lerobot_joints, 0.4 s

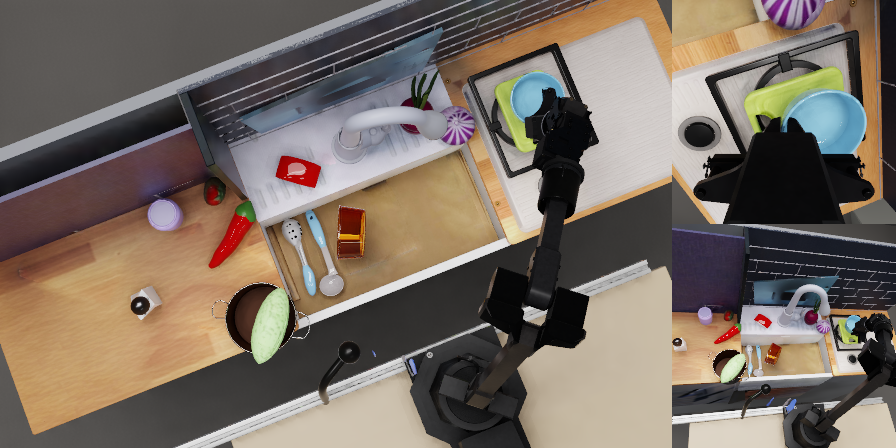R joints -40 17 10 10 48 -121, 308 -232 67, 21 -6 -98, 94 -26 22, 5. Camera 189 117 1278, 8 -2 -100, -37 -93 -1
{"j1.pos": -40.2, "j2.pos": 17.4, "j3.pos": 9.6, "j4.pos": 10.4, "j5.pos": 47.7, "j6.pos": -120.9, "grip.pos": 10}

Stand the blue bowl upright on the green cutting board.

{"j1.pos": -39.6, "j2.pos": 18.2, "j3.pos": 10.7, "j4.pos": 10.8, "j5.pos": 46.4, "j6.pos": -121.5, "grip.pos": 0}
